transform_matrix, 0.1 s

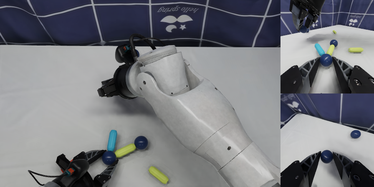R 534 77 63, 38 46 -80, 53 -82 -22, 35. L 358 87 18, 66 -59 -47, -66 -75 0, 34. Camera 104 6 815, 48 1 -88, 1 -100 0
right matrix: 0.760 0.528 0.380 0.534 0.338 -0.819 0.463 0.077 0.556 -0.223 -0.801 0.063; gripper: 0.035
left matrix: 0.353 -0.662 0.661 0.358 -0.310 -0.749 -0.585 0.087 0.883 0.002 -0.470 0.018; gripper: 0.034

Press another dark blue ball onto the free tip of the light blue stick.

right matrix: 0.939 0.275 0.208 0.470 0.199 -0.925 0.324 0.068 0.282 -0.263 -0.923 0.050; gripper: 0.020
left matrix: 0.353 -0.662 0.661 0.358 -0.309 -0.750 -0.585 0.087 0.883 0.002 -0.469 0.018; gripper: 0.020
